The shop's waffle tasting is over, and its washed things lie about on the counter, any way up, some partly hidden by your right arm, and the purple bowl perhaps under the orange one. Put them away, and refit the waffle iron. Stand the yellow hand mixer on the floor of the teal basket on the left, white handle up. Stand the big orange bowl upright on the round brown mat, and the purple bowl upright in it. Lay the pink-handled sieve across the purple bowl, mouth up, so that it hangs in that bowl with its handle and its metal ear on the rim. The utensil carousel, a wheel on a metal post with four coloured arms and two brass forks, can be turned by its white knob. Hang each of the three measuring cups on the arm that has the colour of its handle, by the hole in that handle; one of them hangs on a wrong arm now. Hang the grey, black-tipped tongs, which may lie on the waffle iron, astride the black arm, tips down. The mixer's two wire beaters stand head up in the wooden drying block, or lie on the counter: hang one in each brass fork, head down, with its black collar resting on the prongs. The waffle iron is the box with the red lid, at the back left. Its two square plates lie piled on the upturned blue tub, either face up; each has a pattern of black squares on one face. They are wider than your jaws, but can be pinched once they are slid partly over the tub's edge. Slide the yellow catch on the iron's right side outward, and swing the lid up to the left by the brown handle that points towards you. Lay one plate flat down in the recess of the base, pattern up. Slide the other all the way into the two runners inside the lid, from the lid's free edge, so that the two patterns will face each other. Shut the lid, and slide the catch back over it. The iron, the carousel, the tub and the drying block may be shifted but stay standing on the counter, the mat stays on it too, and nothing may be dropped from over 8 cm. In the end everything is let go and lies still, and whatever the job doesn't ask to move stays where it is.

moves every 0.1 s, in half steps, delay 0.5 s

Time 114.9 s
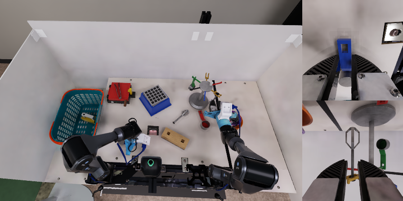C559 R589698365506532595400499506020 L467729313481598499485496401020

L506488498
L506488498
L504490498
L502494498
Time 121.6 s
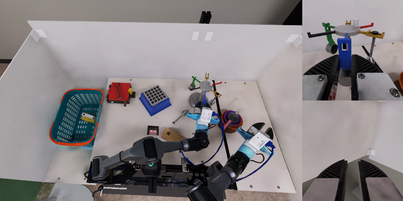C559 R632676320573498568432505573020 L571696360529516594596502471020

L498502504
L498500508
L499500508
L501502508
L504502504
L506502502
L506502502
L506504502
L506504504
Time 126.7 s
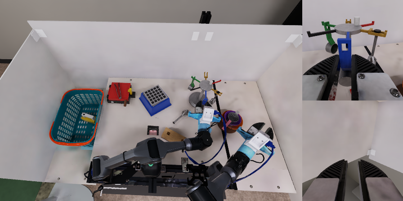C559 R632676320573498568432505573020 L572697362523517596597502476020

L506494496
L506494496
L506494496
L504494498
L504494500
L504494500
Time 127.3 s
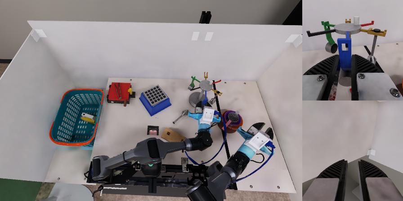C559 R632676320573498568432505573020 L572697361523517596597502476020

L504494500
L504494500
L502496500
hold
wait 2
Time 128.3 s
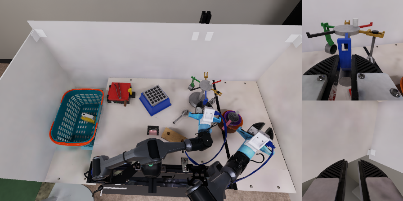C559 R632676320573498568432505573020 L573696361524516596597501475020

L499502512
L499508512
L499510510
L497510512
L497510512
L497510512
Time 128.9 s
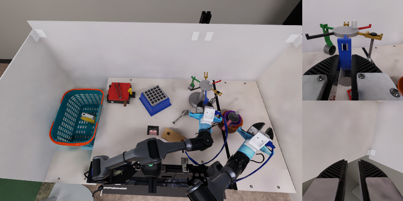C559 R632676320573498568432505573020 L574695361525516596597500475020

L497510512
L499510514
L499508516
L497508516
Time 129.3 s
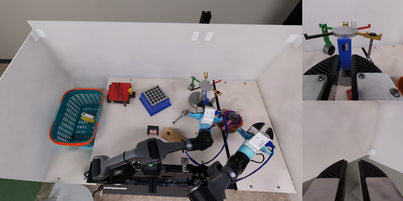C559 R632676320573498568432505573020 L574695361525516595597500474020

L495508514
L495508514
L495508514
L495508514
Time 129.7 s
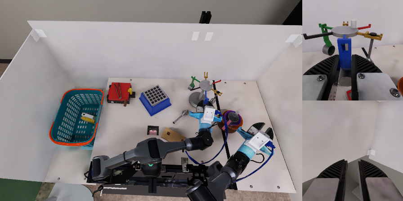C559 R632676320573498568432505573020 L574696362526516595597500474020

L493508514
L493508514
L493506514
L491506513
L491506511
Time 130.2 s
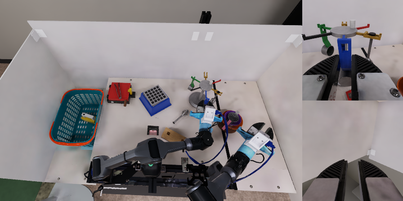C559 R632676320573498568432505573020 L575696362526515595596500474020

L491506511
L491506511
L491506509
L494504506
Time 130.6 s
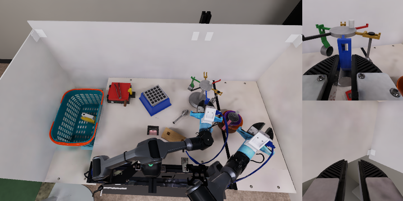C559 R632676320573498568432505573020 L575696362526515595596501473020

L496504502
L498504498
L500504496
L500504498
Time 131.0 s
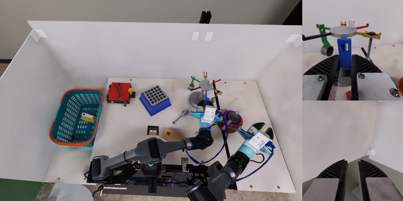C559 R632676320573498568432505573020 L575696363526516595596501473020

hold
hold
hold
L501502492
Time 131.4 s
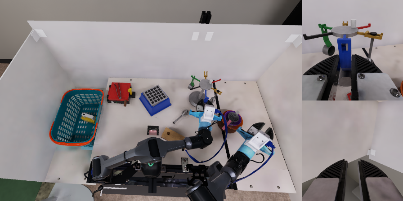C559 R632676320573498568432505573020 L574696364525516595597501474020

L499502486500498500490
L499502484
L505494478
L512492475
L516494473
L516494473
L516494475
L513494479
L511494481
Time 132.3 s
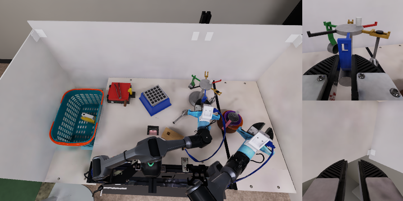C559 R632676320573498568432505573020 L572697365522516596597502477020

L509492487
L504494494
L500494500
L500494502
L500494502
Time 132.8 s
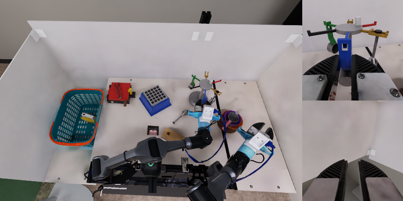C559 R632676320573498568432505573020 L573697363523516596597502476020

L500494502
L500496502
L500496502
L500496502
L500496502
L500496502
L500496502
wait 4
L496500504500498500490
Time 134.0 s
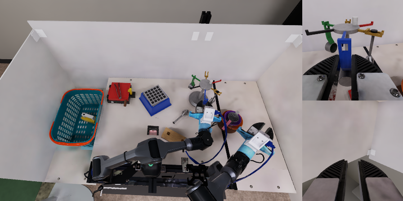C559 R632676320573498568432505573020 L574697362524516596597501476020

L492498507
L492500507
L490500507498498502490
L488498507
L492498505
L494500502
L496504500
L498504500
L498504500
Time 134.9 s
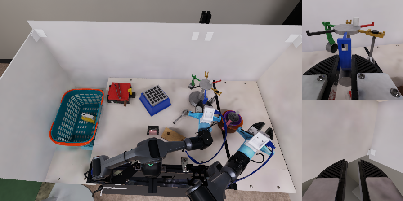C559 R632676320573498568432505573020 L573697363523516596597501476020

hold
hold
hold
hold
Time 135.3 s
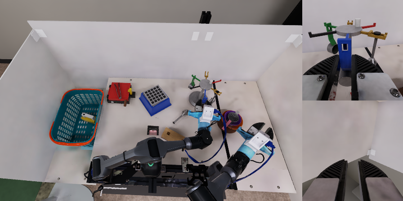C559 R632676320573498568432505573020 L572696363523516596597502477020

hold
L502502504
L504502506500498498490
L505502508
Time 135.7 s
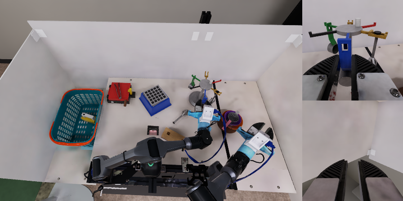C559 R632676320573498568432505573020 L572696363523517596597502477020

L505504510502498496490
L504510506
L499510508
L499510508
L498510508
L498510508
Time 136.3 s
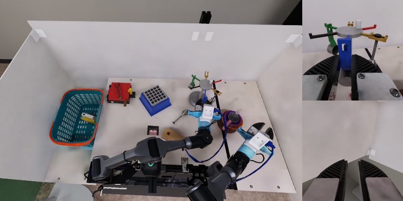C559 R632676320573498568432505573020 L572695364522516596597500477020

L498510508
L498510508
L498508508
L498508506
L496506506
L496504506
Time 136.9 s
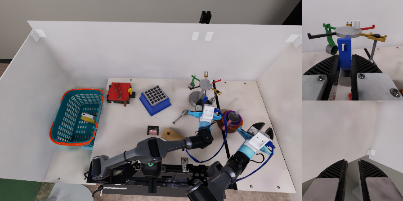C559 R632676320573498568432505573020 L573695364523516596597499477020

L496504506
L496504506
L496504506
L496502506
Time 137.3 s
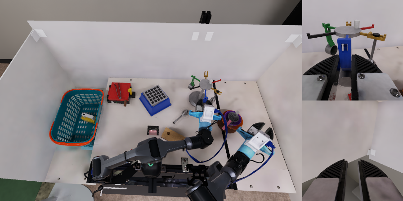C559 R632676320573498568432505573020 L573696364523515596597499477020

L496502506
L498502506
L498502504
hold
L504494492
L515492477
L518492473
L515492477
L511494483
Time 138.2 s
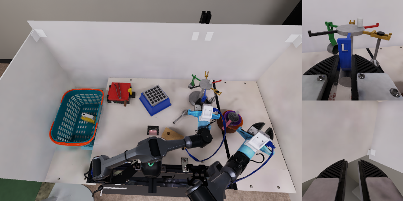C559 R632676320573498568432505573020 L571697367520516597598501479020

L507494488
L504496494
L500496500
L498496504
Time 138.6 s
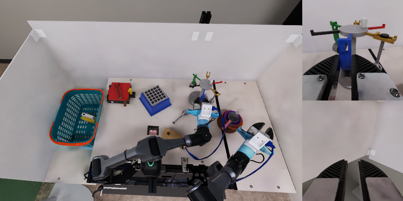C559 R632676320573498568432505573020 L571697368520516597598501480020

L498496504
L498496504
L498496504
L498496504
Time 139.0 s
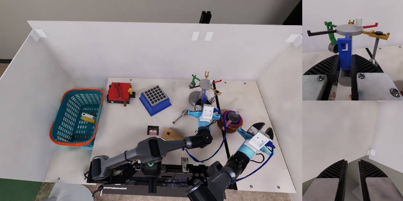C559 R632676320573498568432505573020 L572697365522516596598501478020

L498498504
L498498504
hold
hold
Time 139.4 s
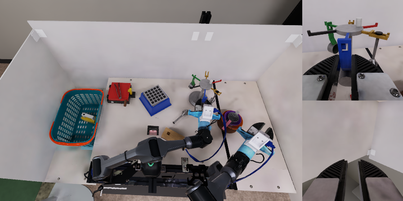C559 R632676320573498568432505573020 L572697365522516596598500478020

hold
hold
hold
hold
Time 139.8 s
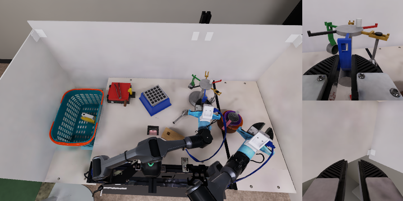C559 R632676320573498568432505573020 L573697365522516596598500478020

hold
hold
hold
hold
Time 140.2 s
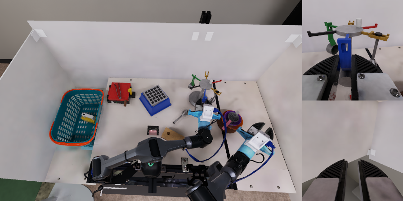C559 R632676320573498568432505573020 L573697365522516596598500478020

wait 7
L500500506
L501500512
L503502516
L503504522
L504508524
L507512522
L507512514
L508512506
L506512500
L506512498
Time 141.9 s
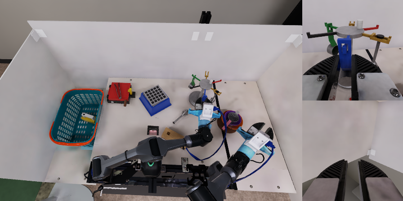C559 R632676320573498568432505573020 L573696368521516596598499479020

L506512500
L504512500
L504510500
L502508500
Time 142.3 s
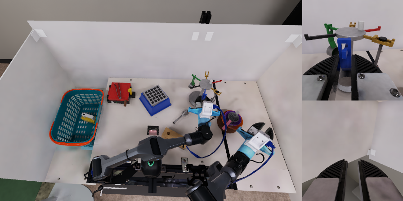C559 R632676320573498568432505573020 L573696370521515597598499479020

L502508500
L500506500
hold
hold
hold
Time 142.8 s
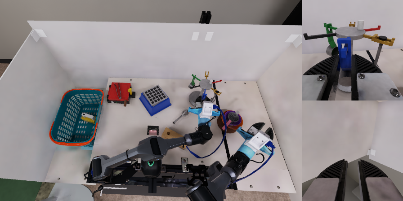C559 R632676320573498568432505573020 L573697370521515597598499479020

hold
hold
hold
hold
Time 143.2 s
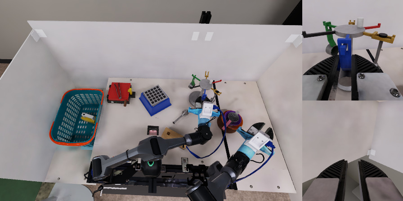C559 R632676320573498568432505573020 L573698370521516596598500479020

L500496500
L500496500
L500496500500500500515
L500496500500500500515
L500496500500500500512
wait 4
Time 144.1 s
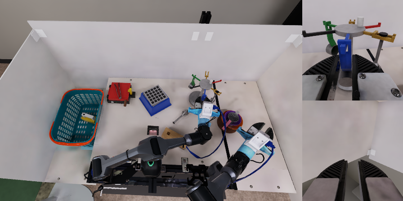C559 R632676320573498568432505573020 L573698370521516596598500479032

L498494470
L494490439
L481480427
L471470420500502498500
L456460437500506498500
L445452458500506496500
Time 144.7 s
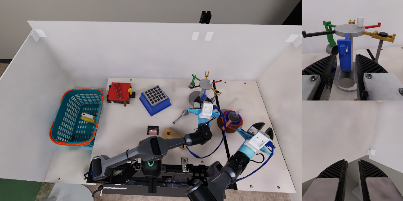C559 R632676320573498568432505573020 L573698370521516596598501478033

L455436507503516482500
L475422549504526468500
L497422582502538462500
L504428598498544462500
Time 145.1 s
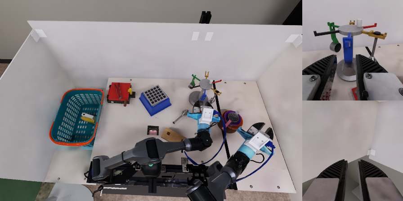C559 R632676320573498568432505573020 L570694360523517596597501477033

L498452598490546471506
L490472590483550481506
L463508580472544494505
L437534572464538506500
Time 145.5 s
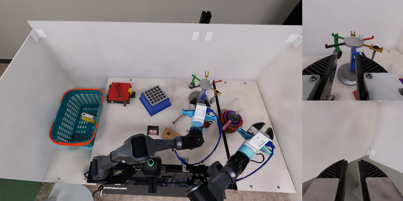C559 R632676320573498568432505573020 L564682361535513593594490467033

L412560559457524515500
L397574548455514521500
L385580537456504525500
L382580527456498525500
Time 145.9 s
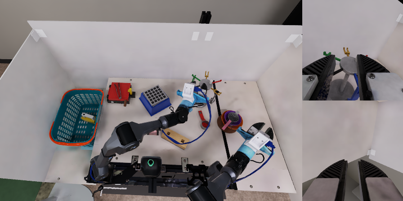C559 R632676320573498568432505573020 L561672379559510580579472446039

L377578518458492525500
L371576516460486526500
L369572510462482524505
L367568506464478524505
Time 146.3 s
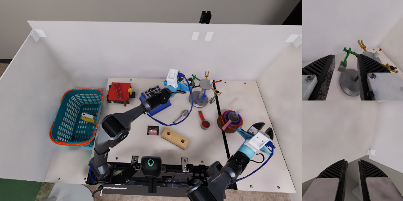C559 R632676320573498568432505573020 L545679391567531568574464444041

L364562499465476522500
L362558497467474522500
L364550491469472522500
L369546488471470520500
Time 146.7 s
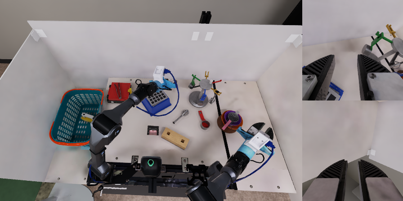C559 R632676320573498568432505573020 L522691394556558560583464457043

L369542482473468520500
L369538478473468520500
L365534473473466520500
L362532469473464522500
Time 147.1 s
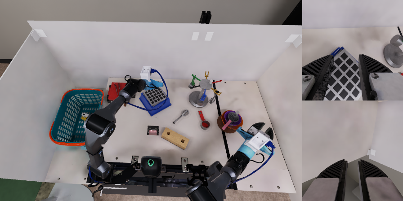C559 R632676320573498568432505573020 L501698394541573555591469473045

L362526463475462522500
L364524457475462522500
L382518459479466519500
L398514462483470517500
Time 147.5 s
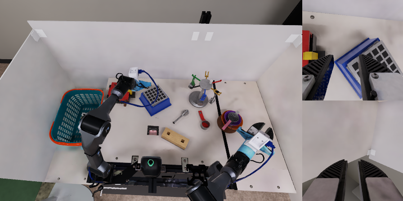C559 R632676320573498568432505573020 L480703392523585548597478493045

L438512474489480509500
L471510486494490506500
L492510494
L500510496
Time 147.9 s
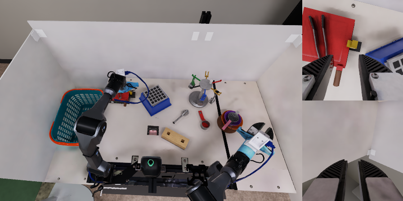C559 R632676320573498568432505573020 L457705386502592539598491515045

L502510496
L502510496
L502508496
L502506498
